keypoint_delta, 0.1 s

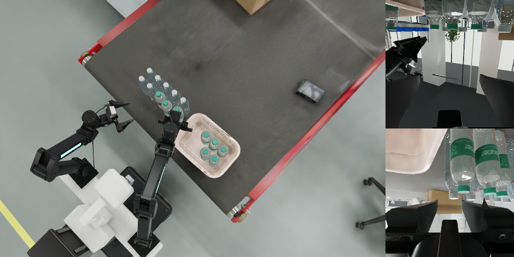R -66 1251 357, 25 52 82, -96 1 29, 44. L -311 1219 369, 94 6 35, -35 1 94, 83. Camera 1488, 0 97 23, 100 0 0

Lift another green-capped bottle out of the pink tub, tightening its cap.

R509502487523499484520498501 L500500500498500504501500496
